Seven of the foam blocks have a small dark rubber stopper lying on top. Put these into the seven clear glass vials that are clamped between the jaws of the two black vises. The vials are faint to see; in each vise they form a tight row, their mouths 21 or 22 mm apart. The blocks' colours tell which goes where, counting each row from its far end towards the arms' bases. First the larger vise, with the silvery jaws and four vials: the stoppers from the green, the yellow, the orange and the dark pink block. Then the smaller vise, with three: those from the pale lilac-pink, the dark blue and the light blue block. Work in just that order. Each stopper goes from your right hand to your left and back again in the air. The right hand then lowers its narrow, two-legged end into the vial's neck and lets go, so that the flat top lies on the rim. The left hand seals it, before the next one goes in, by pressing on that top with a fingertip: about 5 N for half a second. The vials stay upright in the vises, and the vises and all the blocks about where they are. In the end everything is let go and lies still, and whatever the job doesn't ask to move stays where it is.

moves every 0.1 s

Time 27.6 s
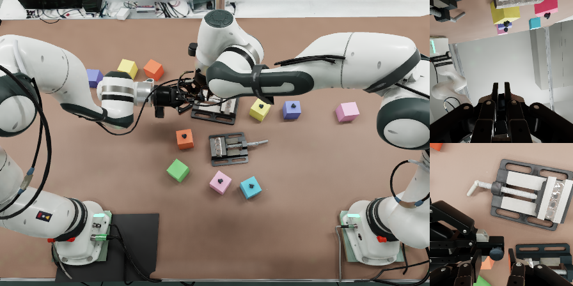C569 R487708374483598498598517502038e599615316 L489712377599517501502483598011e390603315

R501501503502502499500 L500499502
R502500503502502499500 L500499502
R502500503503502499500
R501499503502502500500
R501499501
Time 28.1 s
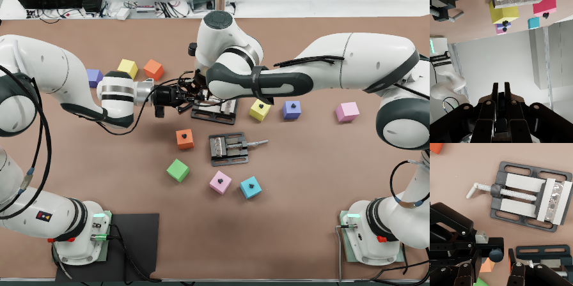C569 R487709375483599499599517501038e599615316 L489712377599517502501483598011e390603315

hold
R503500500
R503500499
R503500499
R503500498
R503500498
R503499499
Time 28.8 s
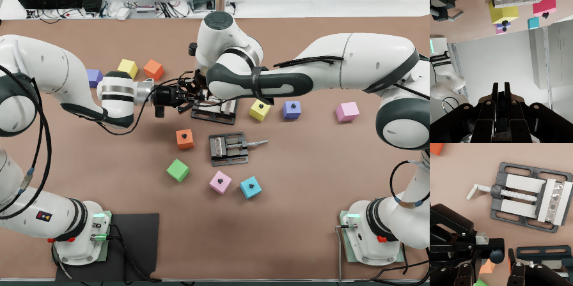C569 R486709375483598500598517501038e599615316 L489712377599517502501483598011e390603315

R502498499
R502497499
R502497499
R502498499
R502498500
hold
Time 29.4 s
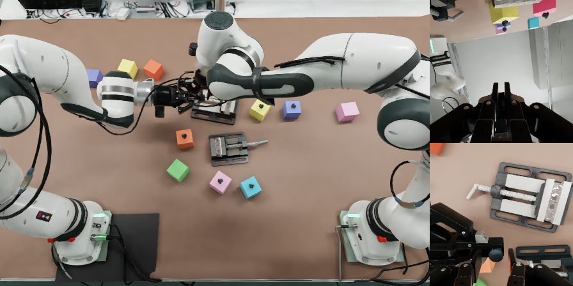C569 R487708375483598500598517501038e599614315 L489712377599517502501483598011e390603315

hold
R501501499
R500501498
R500501498
hold
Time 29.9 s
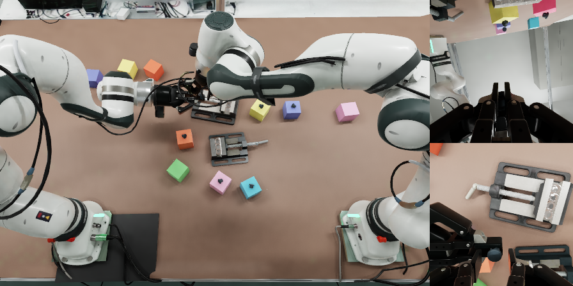C569 R487709375483599500599517501038e599614315 L489712377599517502501483598011e390603315

hold
hold
R499499499500500500477
R499499499500500500477
R499499499500500500478
R499500499500500500493
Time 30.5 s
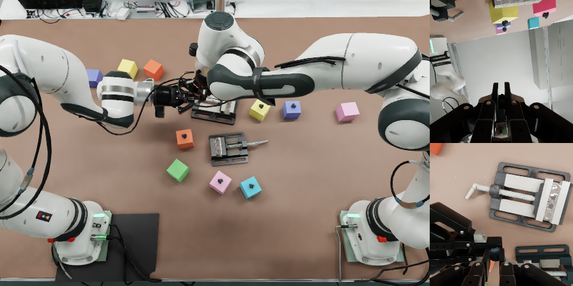C569 R487708375483599500599517501016e599614315 L489712377599517502501483598011e390603315

hold
hold
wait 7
L500500499500500500521
L500500499500500500521
L500500500500500501518
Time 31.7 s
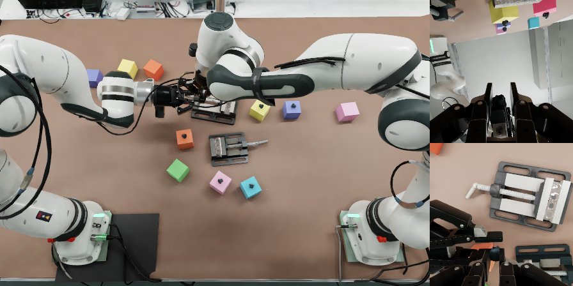C569 R487708375483599500599517501016e599614315 L489712377599517502501483598029e390603315

L499500500500500501505
hold
hold
hold
hold
hold
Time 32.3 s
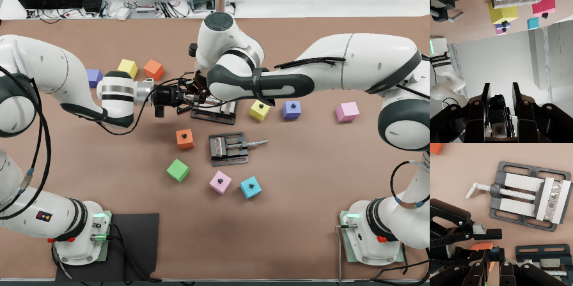C569 R487708375483599500599517501016e599614315 L489712377598517502501482598032e390602315

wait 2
L496499499
L491498499
L476496499
L462493499
R510505509499502499500 L452492499500501503500
R519511517499504497500 L448489497501502507500
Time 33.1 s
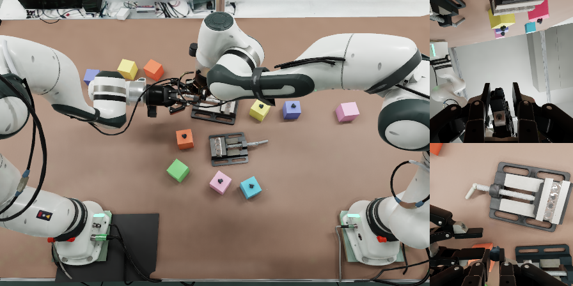C569 R488709376483599500599517500016e599614315 L480712378598521503500482598032e387600312

R529517524498506496500 L458489496501502511500
R534520528498507495500 L468491496502503515500
R530519523498506495500 L480495496502503516500
R529519522497506495500 L487500499502503517475
R529520522497506495500 L492505501501503517475
